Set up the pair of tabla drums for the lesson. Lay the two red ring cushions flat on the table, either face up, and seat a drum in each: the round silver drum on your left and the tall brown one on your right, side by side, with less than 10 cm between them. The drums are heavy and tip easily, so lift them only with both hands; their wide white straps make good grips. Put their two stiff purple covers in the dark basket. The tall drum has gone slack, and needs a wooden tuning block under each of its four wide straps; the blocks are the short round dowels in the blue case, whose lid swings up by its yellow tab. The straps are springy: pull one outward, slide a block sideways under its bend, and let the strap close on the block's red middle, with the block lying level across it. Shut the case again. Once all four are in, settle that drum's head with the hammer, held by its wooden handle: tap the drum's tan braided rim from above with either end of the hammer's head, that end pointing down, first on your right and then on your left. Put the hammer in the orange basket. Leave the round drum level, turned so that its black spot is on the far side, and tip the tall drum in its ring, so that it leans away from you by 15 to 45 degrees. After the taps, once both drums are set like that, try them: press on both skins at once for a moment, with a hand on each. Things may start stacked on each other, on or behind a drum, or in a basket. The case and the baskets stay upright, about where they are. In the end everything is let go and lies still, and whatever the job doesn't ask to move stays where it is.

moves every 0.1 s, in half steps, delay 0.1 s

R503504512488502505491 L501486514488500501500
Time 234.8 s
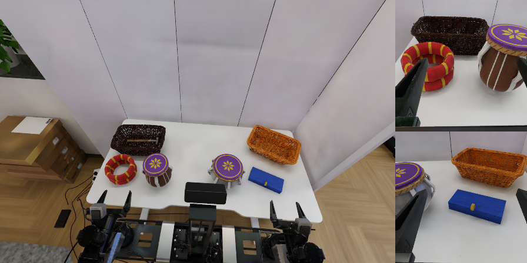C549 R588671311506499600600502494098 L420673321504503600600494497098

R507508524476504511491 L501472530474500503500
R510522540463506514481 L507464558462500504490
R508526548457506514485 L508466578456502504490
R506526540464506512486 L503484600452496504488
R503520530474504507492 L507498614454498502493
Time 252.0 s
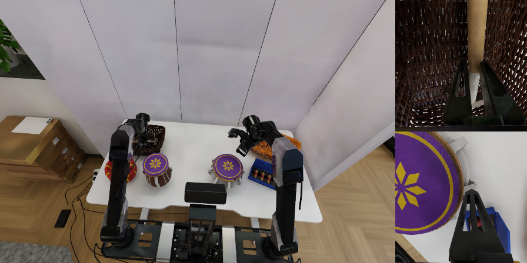C549 R553685379472594519557500582000 L419715416488595530494469595015

L528374457501496514490
L546384454495526524490
L552416466489556527490
L549442478485576525490
L541460482485580525490
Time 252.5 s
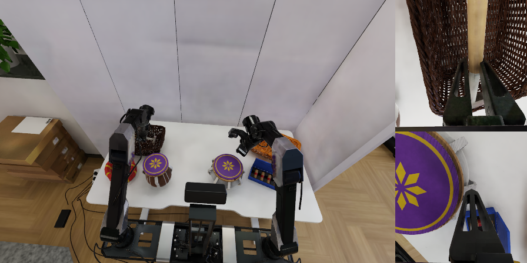C549 R553685379472594519557500582000 L424693406477594526516477596015

L539466482485580525490
L541466482485582523490
L541470482485582521490
L539474482485582519490
L539478484485582519490
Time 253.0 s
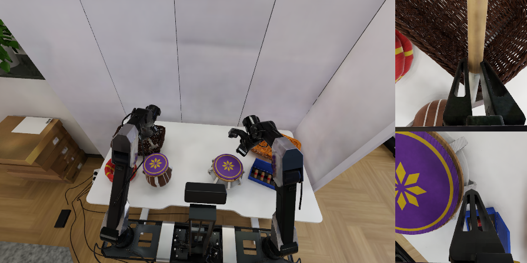C549 R553685379472594519557500582000 L432689402477594527581503559015

L539480484487582519490
L539480484487582519490
L539478486487582519490
L539480486487582517490
L541482486489582517490
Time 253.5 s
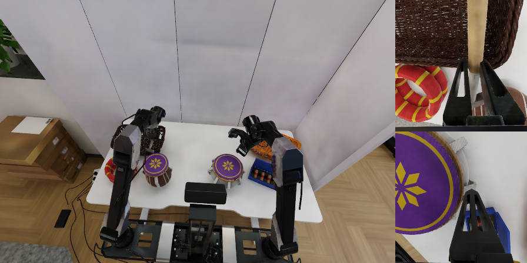C549 R553685379472594519557500582000 L439689399481594527596524485015

L541482484489582517490
L545482482489584517490
L545484480491584514490
L547484480491584514490
L547486478491584514490
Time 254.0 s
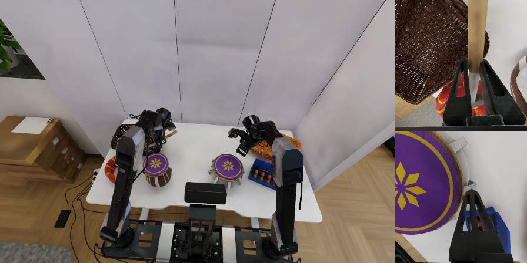C549 R553685379472594519557500582000 L447689396486596526553530421015

L549488480493584512490
L549490478491584512490
L551490476491584512490
L555492473490584510490
L566498463490584506490
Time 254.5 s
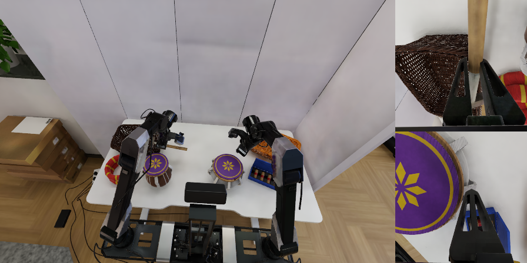C549 R553685379472594519557500582000 L457690392493597523478521405015

L578504452488586505490
L589510436486580501490
L597514426484572497490
L594522412478540493490
L590526402474510493490
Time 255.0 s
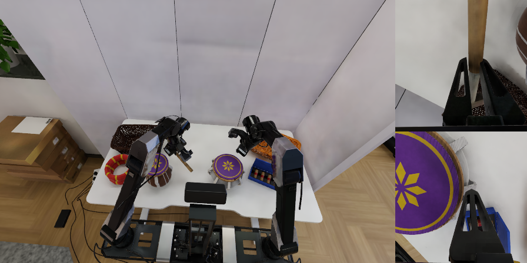C549 R553685379472594519557500582000 L476695379504599511423510437015

L575530390468484497490
L561532383464464502490
L534538378462448510490
L514542377461440516490
L489550392465444520490
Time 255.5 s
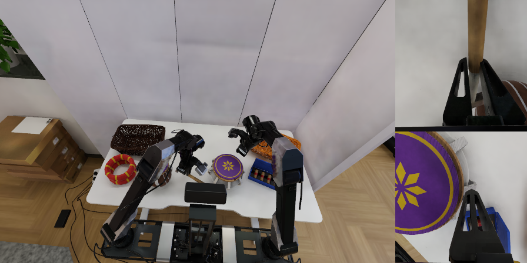C549 R553685379472594519557500582000 L490706353505598481447487416015

L472556407469450521490
L467556443481470515490
L471554475492490506490
L484538495
L488528501
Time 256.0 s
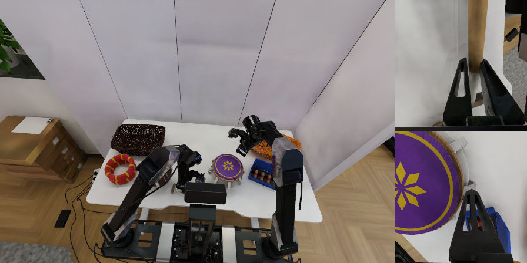C549 R553685379472594519557500582000 L485721339502594465477466409015

L492516500
L496512500
hold
L500496498
L502492500
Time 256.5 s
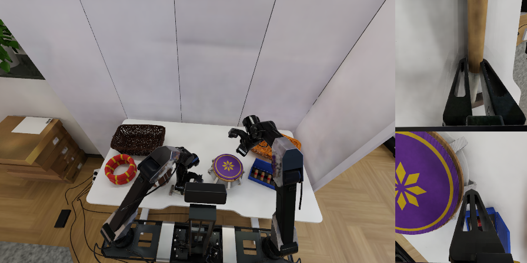C549 R553685379472594519557500582000 L483726339502594465478466409015

L502492500
L502492500
L502492500
L502494498
L502496498
L500496498500500500514
L502496500500500500514
L502496500500500500511
hold
L500482506
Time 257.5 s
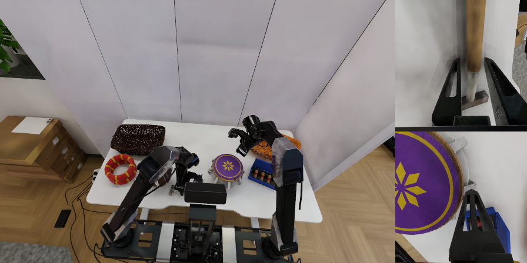C549 R553685379472594519557500582000 L483725339502594465477466409027

L501462512
L501438522
L501422528
L517420529524504493500
L533426529543512486500
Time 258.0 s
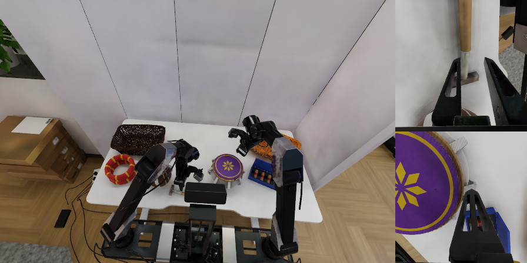C549 R553685379472594519557500582000 L483713342502594466477467408028

L549448512555518481500
L556474499561518479500
L556492489561518479500
L553496486559520481500
L553492482559518481500
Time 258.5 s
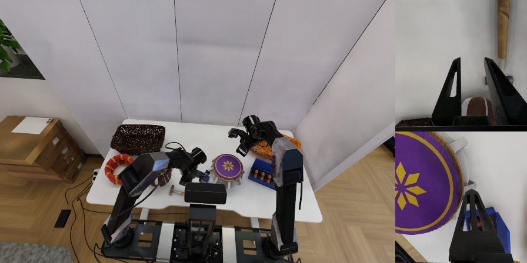C549 R553685379472594519557500582000 L495704347516597515463520409028

L555492479557516479500
L555490475553512476500
L553490472551508474500
L555490469547508474500
L557492469543508474500
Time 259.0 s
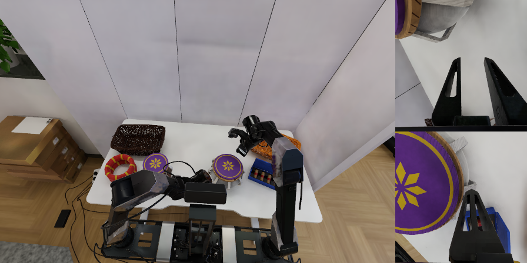C549 R553685379472594519557500582000 L510700345537572558467569436028

L557492477541510478500
L553500484539512484500
L541490482539508484500
L529480477539506482500
L517474471529504483500
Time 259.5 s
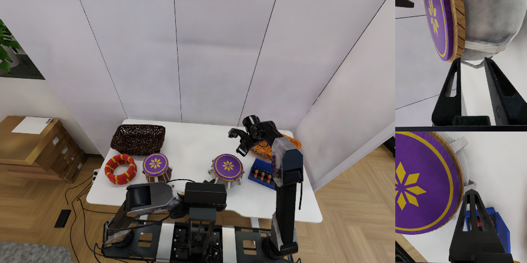C549 R553685379472594519557500582000 L522693341553536577480593470028

L503476472521500483500
L499486482512500489500
L500504490
L500508496
L500506498
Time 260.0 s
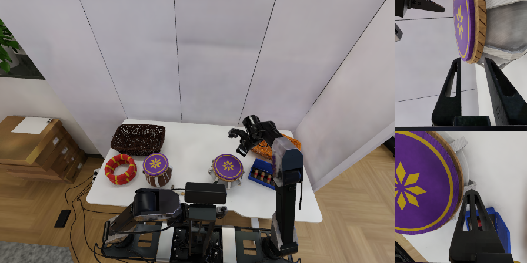C549 R553685379472594519557500582000 L523688337556520580490598483028

L502506498
L502504498
L500504498
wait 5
R498514498 L506504508
R498528496 L513508515
R493532486 L515510523
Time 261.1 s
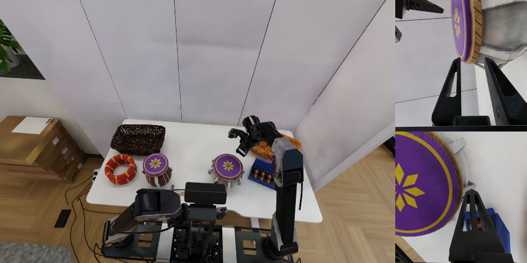C549 R553687379472594520557500582000 L524690337556521580489598483028

R487528481 L515508529
R481514473 L513508529
R479504469 L513506525
R478500467 L507502518
R478500467 L502498510
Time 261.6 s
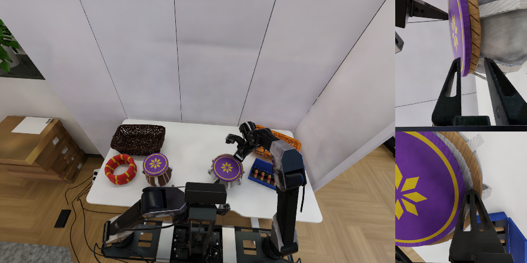C549 R549691374472594520558500582000 L527692342556521580488598483028

R479500469 L500498506
R481500473 L500498506
R487500483 L500498506500500500473
R496502492 L500498506500500500473
L500498504500500500487
